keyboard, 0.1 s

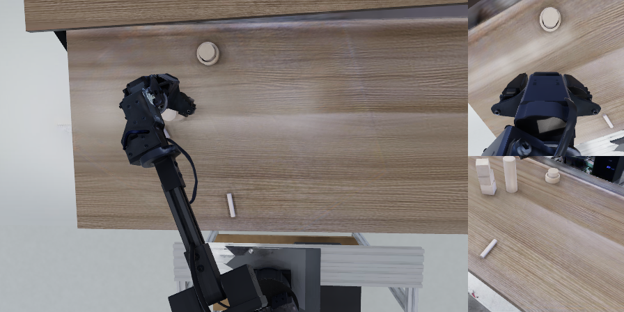R -163 660 25, 3 99 11, 91 2 -42, 55. Camera 771, -9 99 -11, 100 9 0

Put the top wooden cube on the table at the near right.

> a11 r3 s18 k1 e6
